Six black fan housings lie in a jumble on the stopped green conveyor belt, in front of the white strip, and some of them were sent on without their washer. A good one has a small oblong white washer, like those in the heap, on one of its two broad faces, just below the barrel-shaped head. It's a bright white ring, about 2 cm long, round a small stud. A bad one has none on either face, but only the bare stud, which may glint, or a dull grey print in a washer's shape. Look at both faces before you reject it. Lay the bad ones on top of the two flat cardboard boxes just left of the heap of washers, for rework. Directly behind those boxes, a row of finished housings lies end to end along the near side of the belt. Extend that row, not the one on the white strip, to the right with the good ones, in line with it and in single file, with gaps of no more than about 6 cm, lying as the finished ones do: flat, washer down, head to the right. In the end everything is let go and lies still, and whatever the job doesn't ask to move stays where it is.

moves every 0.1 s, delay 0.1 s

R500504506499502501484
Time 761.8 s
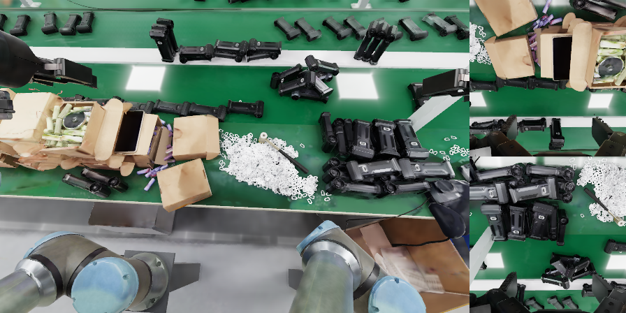C564 R595589323501588548400498505088 L414585334503586551400499507087

R499507512499503503484
R498517527497507506484
R498524537496510509500
R497535553493516511500
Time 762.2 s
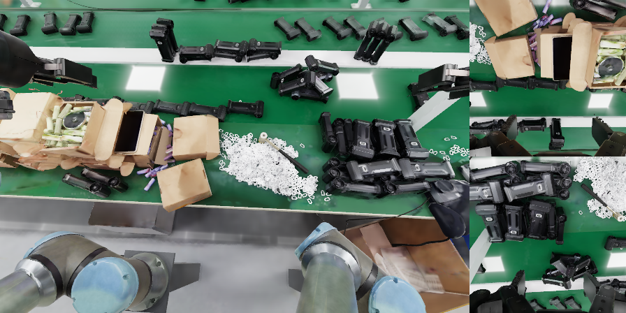C564 R595593329499589546401494511071 L414585334503586551400499507087

R497539561492518513500
R496542568490520513500
R496543568490520512500
R496543569490521511500
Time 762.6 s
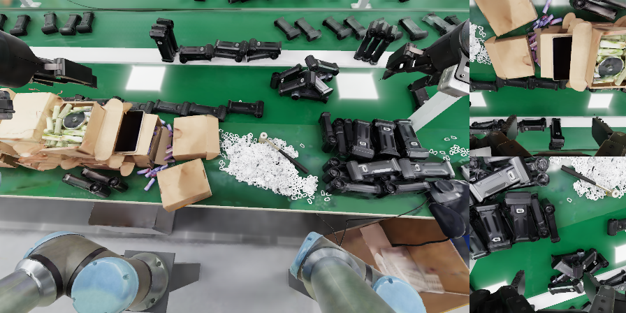C564 R593607351495593538408481534071 L414585334503586551400499507087

R496544569490521510500
R497543569489521509500
R496544569489521507500
R496544569489521506500
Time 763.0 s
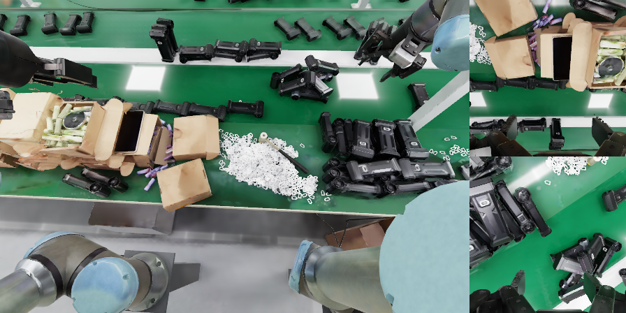C564 R592622376492596527423477559071 L414585334503586551400499507087

R496544569489522506500
R497544569489522505500
R496544569489522503500
R496545568489521501500
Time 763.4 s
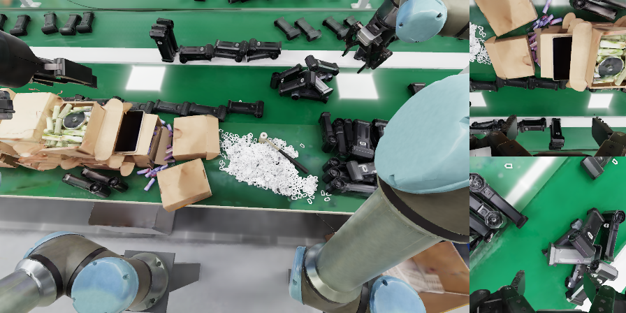C564 R591638401491598516444481581071 L414585334503586551400499507087

R496544568489521501500
R497545568490521500500
R496544568490521499500
R496539559491518498500
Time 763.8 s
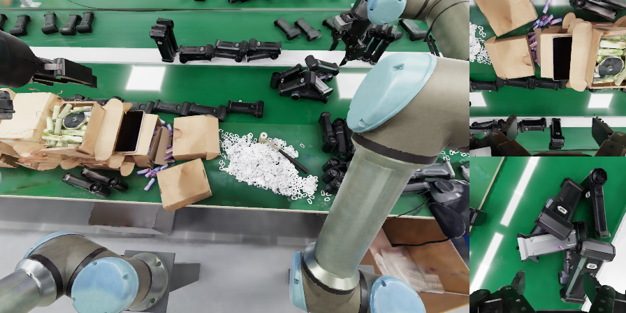C564 R590653426493600505467493594071 L414585334503586551400499507087

R497534550493516498500
R498524533495511498500
R499518523497508499500
R499508510498503499500
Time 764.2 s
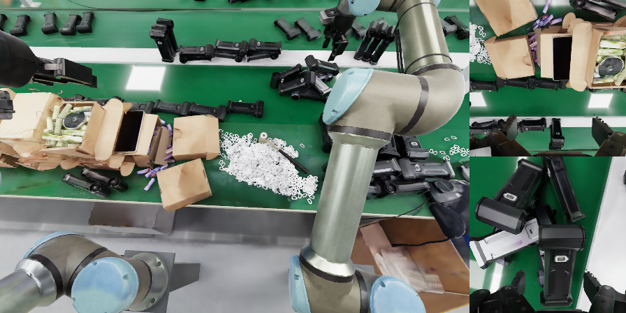C564 R589664442496600498485501599071 L414585334503586551400499507087

R499505504
hold
hold
hold
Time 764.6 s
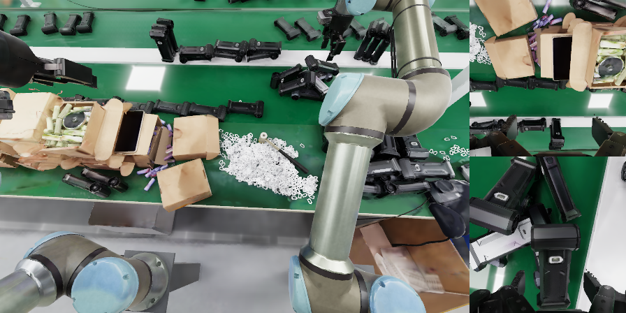C564 R589665444496600497487502599071 L414585334503586551400499507087

hold
R499506501
R498513501
R496529501
R495541500501500500500
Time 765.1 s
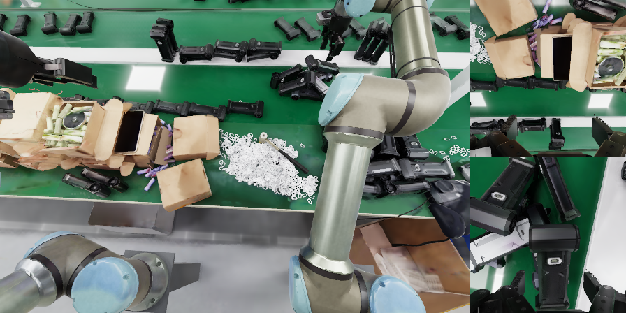C564 R588667444496600498487502599071 L414585334503586551400499507087

R496542500
R498536499
R499520500
R499516499
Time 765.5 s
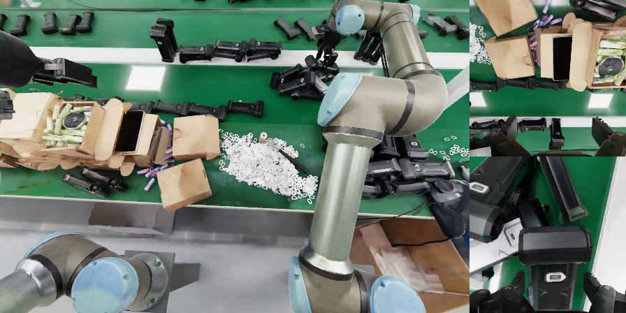C564 R587681444497600499487501599071 L414585334503586551400499507087

R499507500
R499504500
R499502500
hold
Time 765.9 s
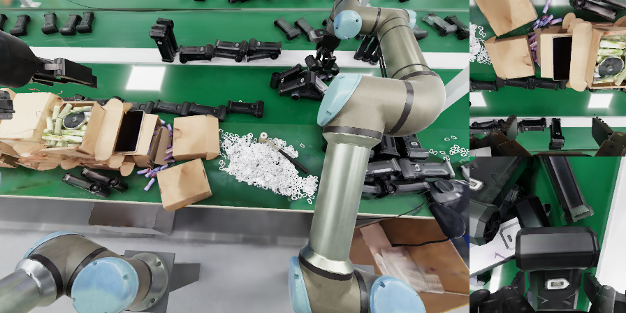C564 R587683444497600499487501599071 L414585334503586551400499507087

hold
R499501500500500501460 L500500500500500500478
R499500500500500500460 L500500500500500500478
R500500500500500500460 L500500500500500500479
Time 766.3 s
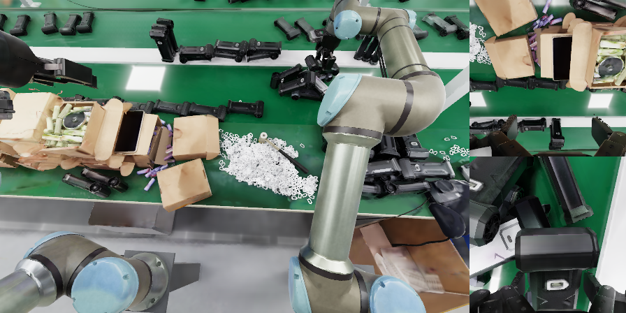C564 R587683444496600499487501599064 L414585334503586551400499507079

R501499500499500500460 L500500500500500500495
R501496499499500500460
R500493499500500500460
R500480497500500500460 L506502503501501499500
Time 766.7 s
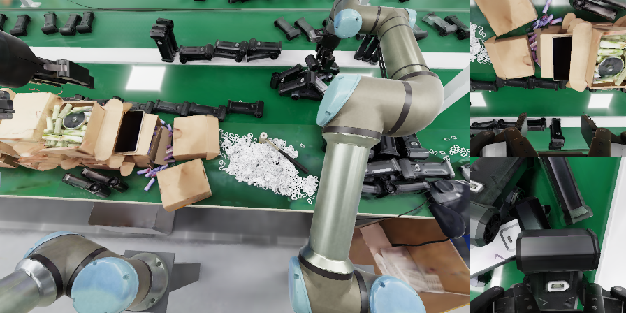C564 R587683444496600498487502599051 L414585334503586551400499507066

R500466495 L513505505502502498500
R496450485498498502490 L529511511503506494500
R492443476497497504490 L541516515505508492500
R484443460493495508490 L557522523507512489500
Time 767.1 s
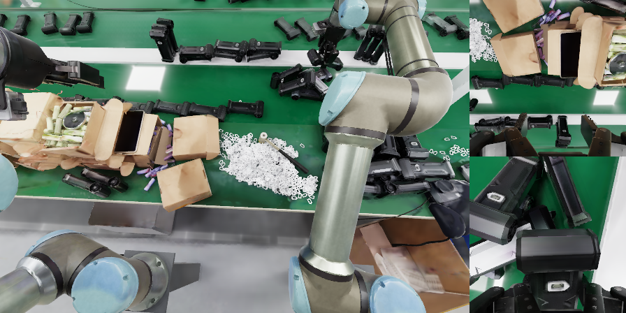C564 R586672441495600496486503599051 L420587337509584553401503511066

R478446451490493510490 L567526526508514488500
R472452440487491513490 L573529529509516487500
R469455437487491515490 L574529529509516488500
R467459433487492517490 L574530529510516488500
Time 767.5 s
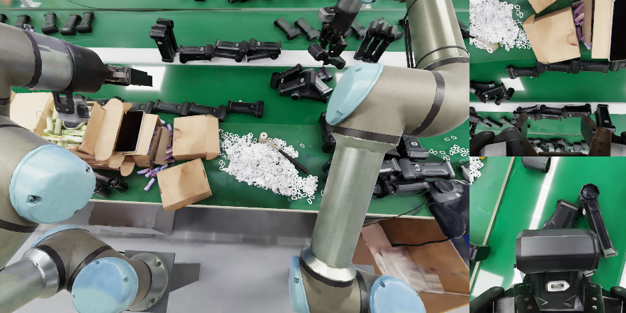C564 R578654423483597482476514596051 L444596346531575558406516529066

R466459434487492518490 L574529529510517488500
R467462440485492521490 L574530528510517488500
R467464448484492524490 L574529528510517488500
R468469462482494530490 L574530527511517489500
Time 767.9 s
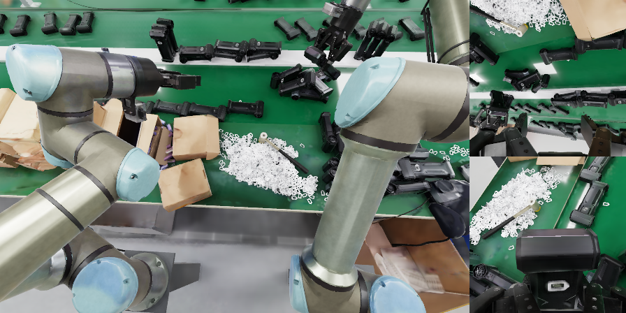C564 R567642402467588465464522590051 L467605355551563559415523548066

R468474470480496535490 L574530528511518489500
R470478482480501540490 L574530528512518489500
R470480487481505541490 L574528529512518489500
R471481491483511540490 L573528527512517490500
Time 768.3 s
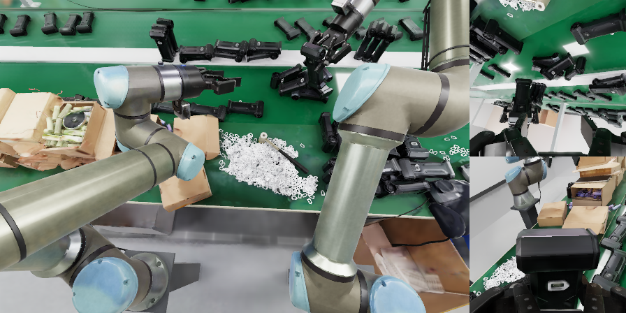C564 R554631389434550444448524582051 L497616367573544552434526571066

R471481491483515538490 L573528527512518490500
R475483492486517530490 L564525524511516491500
R478485495488517524490 L555523521510514493500
R485489496493513514490 L537515514506509495500
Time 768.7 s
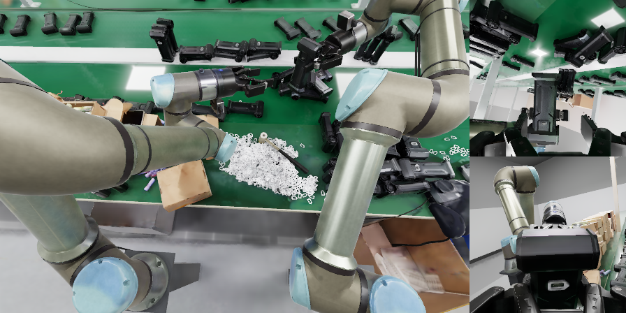C564 R544625386412505452454518587051 L521626376587527540454521586066

R490490497495509510490 L526511509504506497500
R496494498498504504490 L512505504502503498500
R499496500 L506502501
L501500500
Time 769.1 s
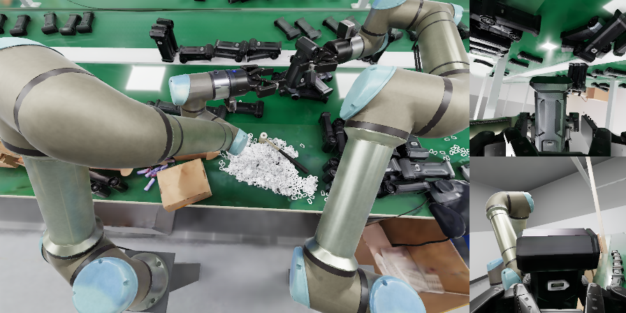C564 R540623385408492461461519590051 L530629379591522535461519590066

R500498500
hold
hold
hold
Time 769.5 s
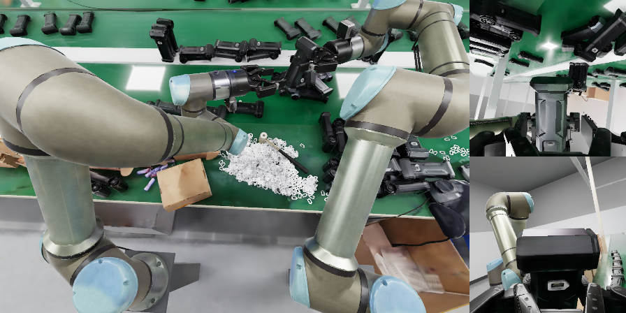C564 R540622385408492462461519590051 L530629379591521535461518590066

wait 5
L505502502500499501500
L510504504500498501500
L523507508500497502500
L531509511501497502500
L533509512
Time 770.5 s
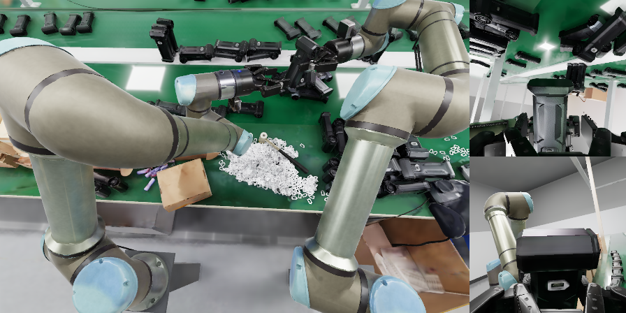C564 R540622385408492462461519590051 L535630381590523537459518589066

L528509511
L518506507
L512504503
L504502501
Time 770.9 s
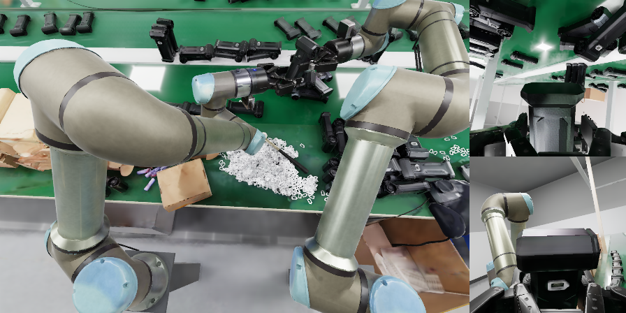C564 R540622385408492462461519590051 L544633385589523538457516589066

L503502500
hold
hold
hold
L500500500499500500460
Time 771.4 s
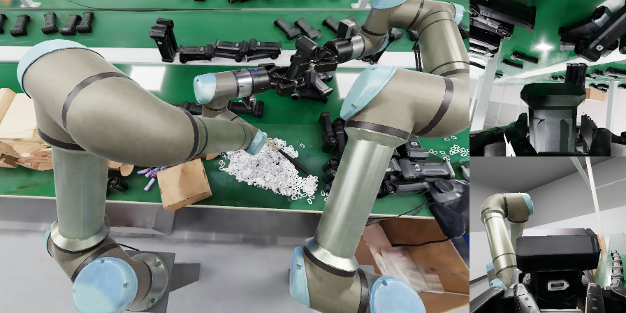C564 R540622385408492462461519590051 L544633385589523538457516589066

L500500500499500500460
L500500500500500500460
L499499501501499500460
L499499501501499500460
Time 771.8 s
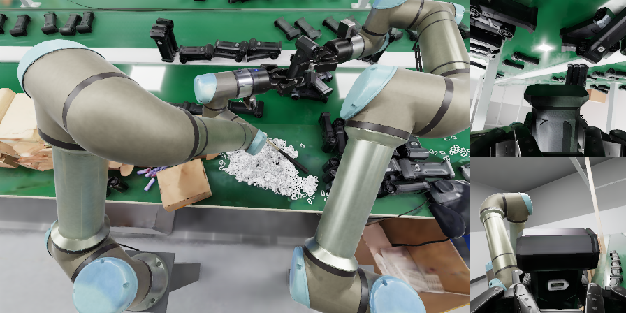C564 R540622386408492462461518590052 L545633385590523538458517589050

L499500501500500500460
hold
hold
hold
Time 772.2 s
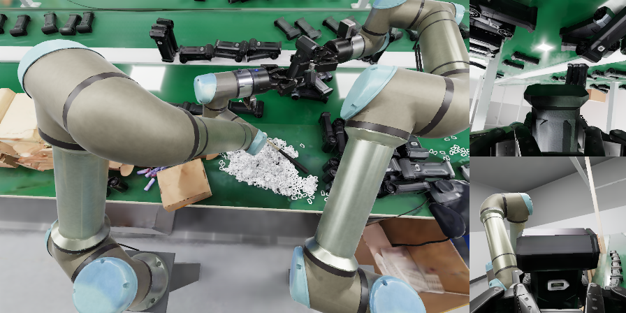C564 R540622385408492462461519590052 L545633385590523538458517589050

hold
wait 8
R500500499500500500515
R501500499500500500515
R505501501500500500515
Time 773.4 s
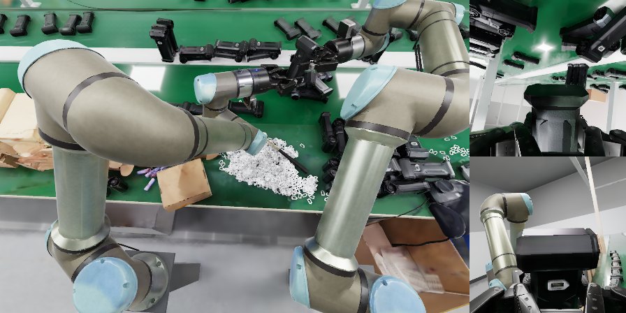C564 R540622385408492462461519590052 L545633385590523538458517589050

R509501504500500500512
R520504507502498500500
R529507507505496500500
R539514498515488501500
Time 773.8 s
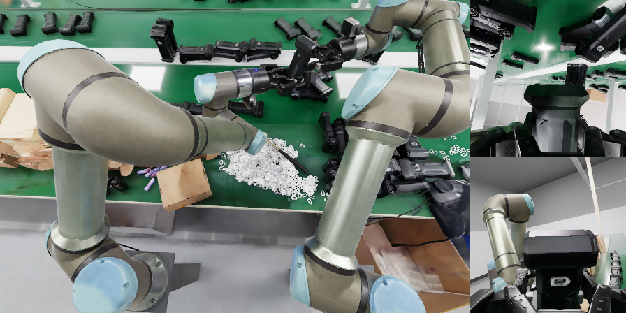C564 R545622387408492461460517590066 L545633385589523538458517589050

R544519489524481502500
R545528473536469504500
R544533463542461505500
R542537455544453506500
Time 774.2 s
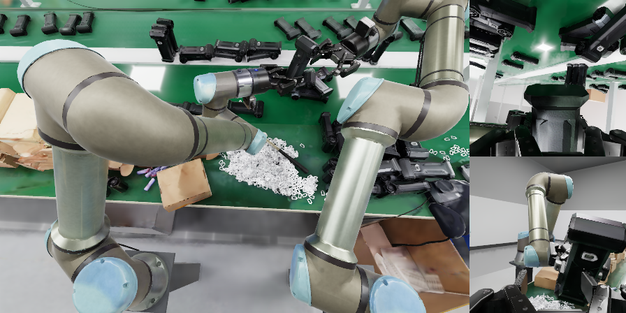C564 R560629381422507437437487577066 L545633385589523538458517589050

R542536454542450506500
R537530458535453504500 L497502499500500501490
R532525463528458503500 L495504499500500503490
R521517476518471500500 L492518500500500511490
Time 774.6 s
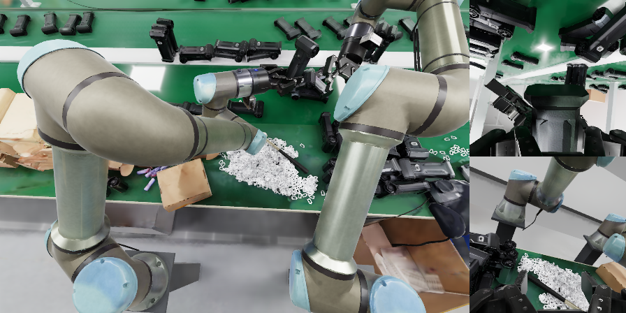C564 R575641365467541415410458515066 L544634385589524538458517589050

R515512483512480500500 L491527502500500518490
R506506494505492500500 L491547506499503530490
R502503497502496500500 L493557509498507538490
L495567512497513544490
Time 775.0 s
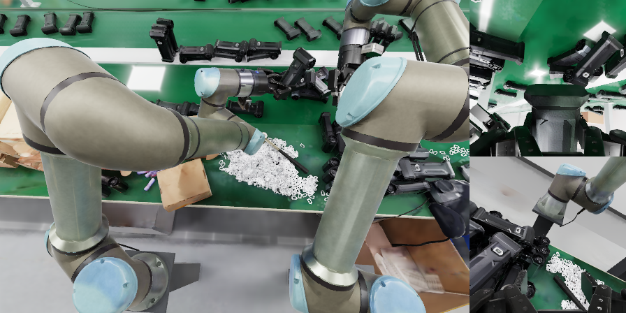C564 R580645359486553416410458488066 L541647386580547536456506590050

L496569513496517545490
L497571512494522544490
L497573511492525543490
L498566510492524535490
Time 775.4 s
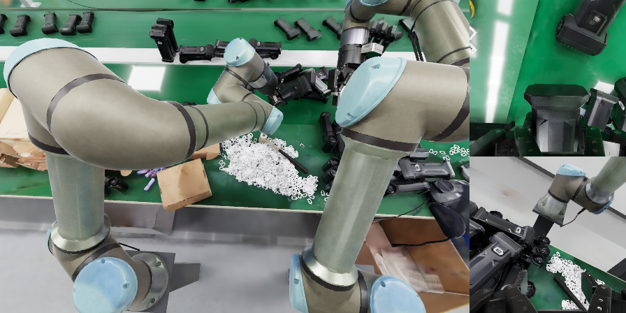C564 R580645359487553416410458487066 L539672391548586517478493597050

L498560508492521528490
L499546504494514517490
L500536502496509510490
L500520500498503504490
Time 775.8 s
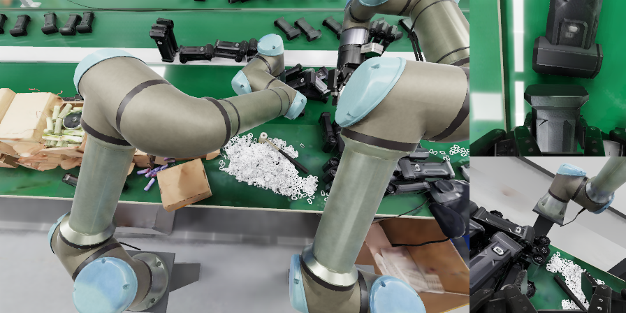C564 R580645359487553416410458487066 L538692394520598500503499600050

L501512500
L501503500
L501502499
hold
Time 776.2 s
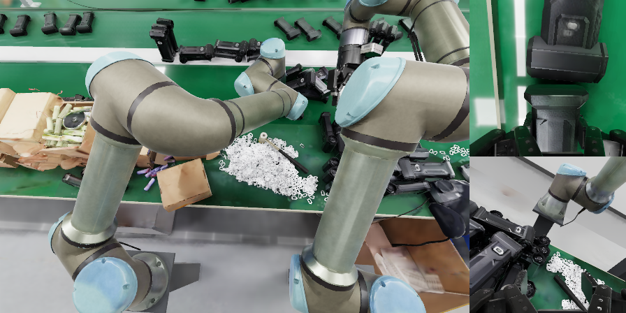C564 R580645359487553416410458487066 L538696394518598499505500600050

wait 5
R500500500500500500505 L500501499500501500514
R500500500500500500505 L500501499500501500510
R498502506502497500505 L500497499500501500510
R495505512503493500500 L499494499500500500506
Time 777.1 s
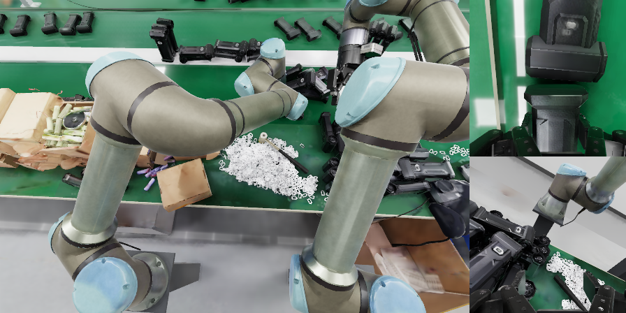C564 R580645359487553416410458487071 L538696394518598499506500600057

R489512529508484499500 L494481500500499499500
R484517540511478499500 L489469502499498497500
R476523557515468497500 L475455505498495494500
R473526565515464496500 L464448507496494492500
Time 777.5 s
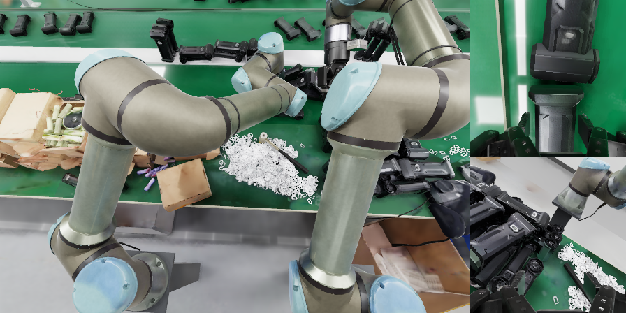C564 R575650370505562422415462465071 L536689394520598498504501600060

R469529573516460494500 L450443508496491488500
R470529573515461494500 L443444509495490485500
R470529573515461492500 L438445507495488483500
R470528573514463491500 L437445506495488483500
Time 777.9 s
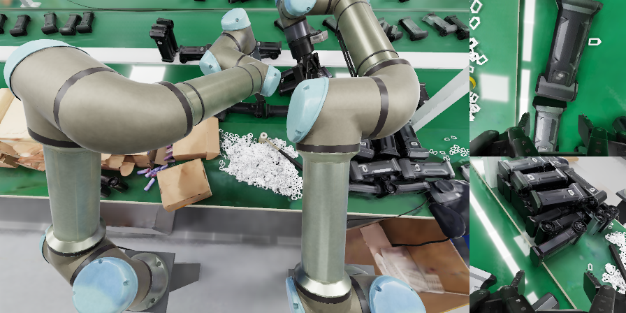C564 R565660396542573447440478423071 L518670397534594496493507600060

R473525564512468491500 L437444501497488483500
R476522555510473492500 L437444499498489483500
R484514537507482494500 L438443494499489483500
R489511525504488495500 L439444492499490483500
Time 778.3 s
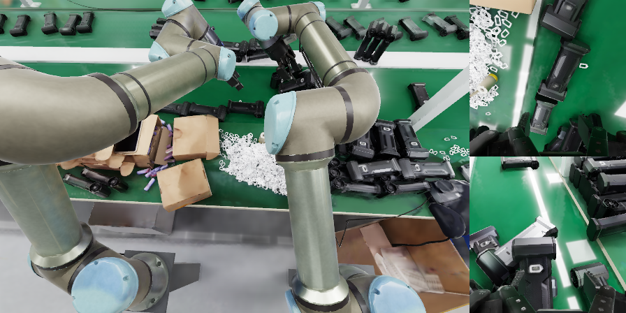C564 R556668417563574476470495405071 L499654397551586497482514598060

R496505510501495497500 L447451490500491485500
R498502505 L454457491500493487500
L469470493501495491500
L477478495501496493500
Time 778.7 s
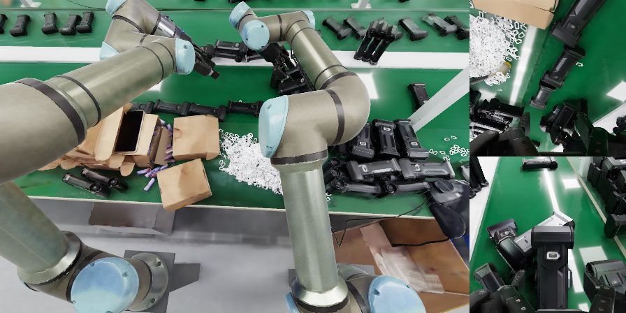C564 R553671423568572486480499402071 L478635394568573504474519595060

L491490497501498497500
L495494499
L500498500
hold
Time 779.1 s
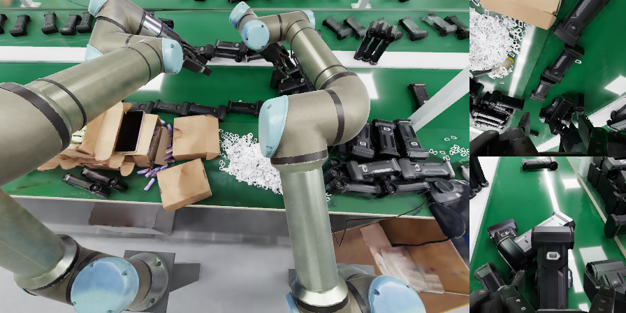C564 R553671423568572486481499402071 L474631393571570506472520594060

L500498500
L500498500
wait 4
R504506499
R507511498
R517522496500500501500
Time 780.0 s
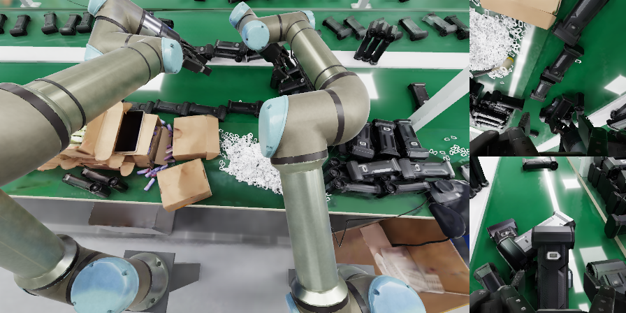C564 R554672423568571486481499402071 L474631393571570506472520594060

R523526496
R526528495
R523524495
R516513497
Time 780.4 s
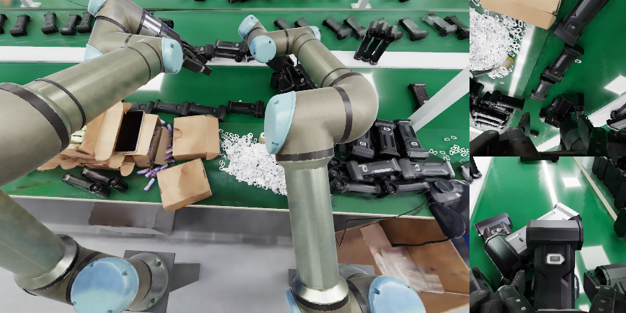C564 R561682421568572486481499402071 L474631393571570506472520594060

R510506498
R503500500
R502499499
R500498500
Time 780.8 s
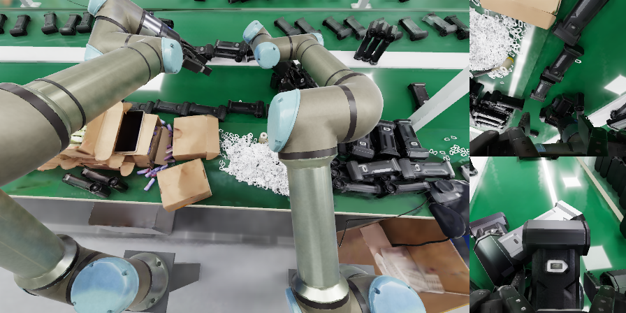C564 R564685420568572486481498402071 L474631393571570506472520594060

R500498500
R500497501
R500497501
R500498501
R500499500
hold
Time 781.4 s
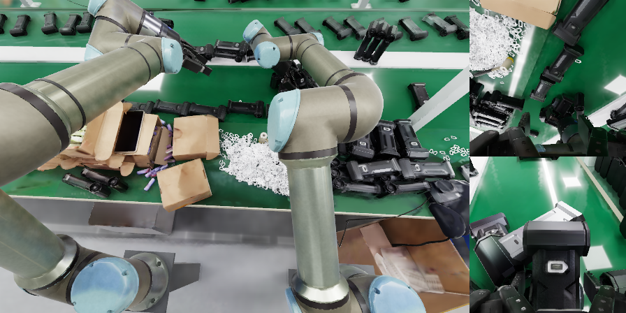C564 R564685420568572486481499402071 L474631393571570506472520594060

R500499500500501500460 L500500500500500500506
R500499500500500500460 L500500500500500500506
R500499500500500500460 L500500500500500500505
R501502499499500501460
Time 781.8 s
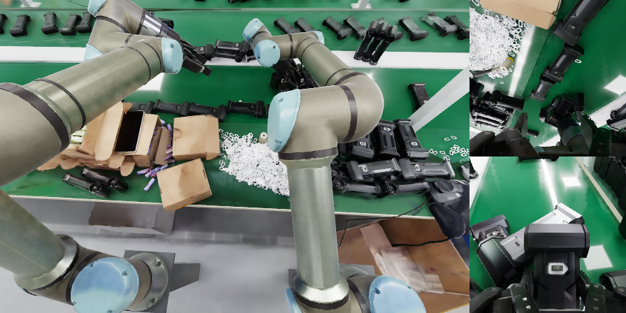C564 R564684421568572486480499402053 L474631393571570506472520594066

R500496498499500500460
R501494497499500500460
R501480493500500500460
R501470490
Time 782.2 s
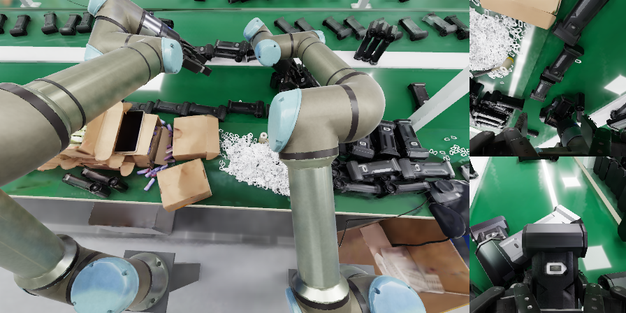C564 R565683420568572485480498402051 L474631393571570506472520594066

R502452483
R503441480
R505441470496501502490
R505449465492501504490
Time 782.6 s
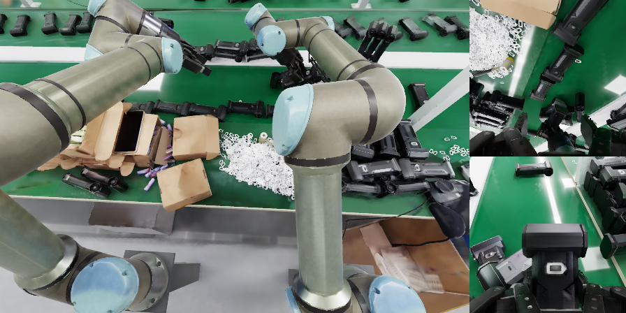C564 R565666414567572485480498402051 L474631393571570506472520594066

R507474454482503510490 L506500498505503500500
R507490448476504514490 L513500496509507500500
R507511437466508522490 L530500489522515500500
R504517431462511527490 L541500485531520500500
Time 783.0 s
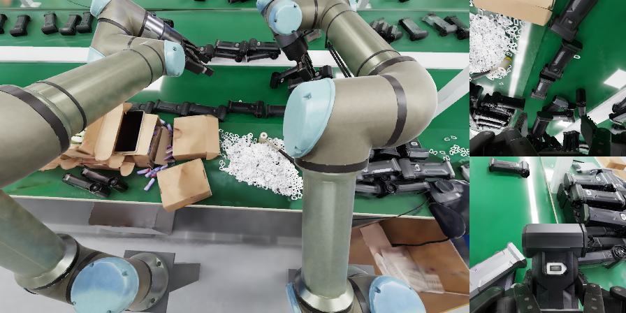C564 R568657397557575465479473406051 L477630392571570508478512597066

R498513428458516533490 L559500479545527499500
R492505427458519535490 L568500477552530499500
R484485436460525538490 L576500473558532498500
R480474444461529539490 L576499472559531498500
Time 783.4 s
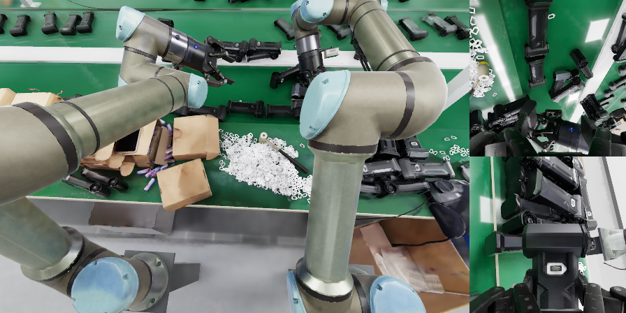C564 R567660371516560422485423438051 L498629385577560521510457590066

R477458465465535539490 L576501473558528497500
R477451478467537537490 L576501473558525496500
R481449496474536530490 L566502477550520495500
R484454503478532524490 L556503479543516495500
